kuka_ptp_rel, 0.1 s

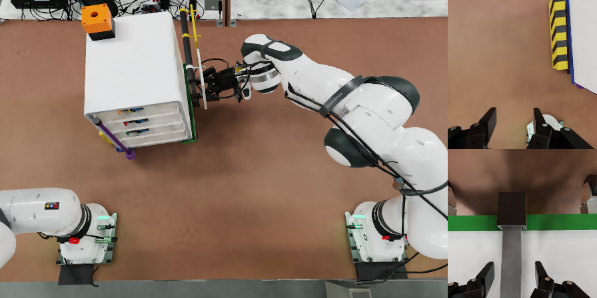R joints 61 46 -23 -92 113 119 50, 482 136 156, -10 93 -36, -99 -11 -2, 55. L joints 2 -41 12 -125 9 84 11, 298 654 476, -1 0 -100, 2 -100 0, 50. Camera -98 20 1039, 36 0 -93, -1 -100 -1

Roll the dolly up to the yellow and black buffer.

R: GRIP(56.1)
L: GRIP(50.0)
